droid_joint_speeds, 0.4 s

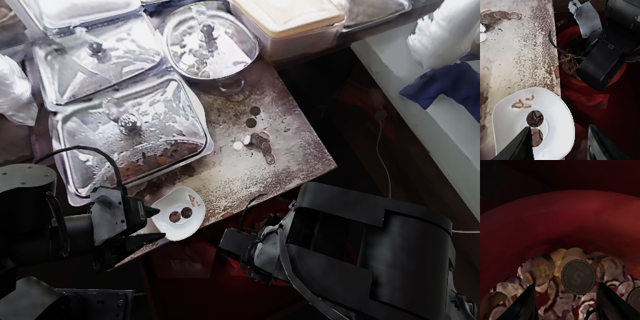R joints 69 131 48 -16 37 108, 186 -116 -110, 52 -34 -78, -58 -82 -3, 41. L joints -23 34 22 -36 35 32, 142 146 124, 28 -73 -62, -93 -37 1, 40. Camera 56 -2 566, 42 1 -91, 2 -100 -1

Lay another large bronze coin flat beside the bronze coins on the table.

[-0.01, 0.07, 0.00, 0.08, 0.01, -0.02, 0.58, 0.00, 0.00, 0.00, 0.00, 0.00, 0.00, 0.59]
